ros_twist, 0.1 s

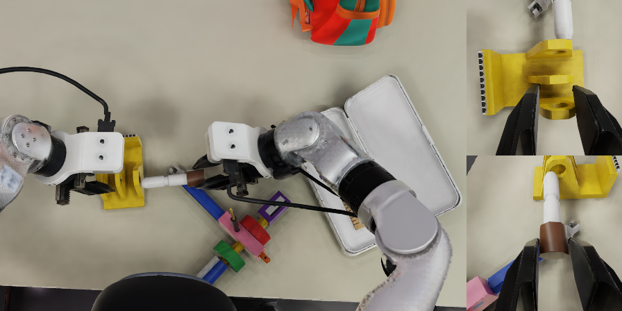R 282 13 44, -19 83 -53, 98 18 -8, 21. L 269 137 50, 0 -51 -86, -100 -6 3, 24. Camera 60 -42 913, 28 2 -96, 6 -100 0

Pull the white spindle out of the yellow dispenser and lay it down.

right_twist: {linear: {x: -0.003, y: -0.007, z: -0.002}, angular: {x: 0.00, y: 0.00, z: 0.00}}
right_gripper: {position: 0.000}
left_twist: {linear: {x: 0.000, y: 0.000, z: 0.000}, angular: {x: 0.01, y: -0.01, z: 0.03}}
left_gripper: {position: 0.000}
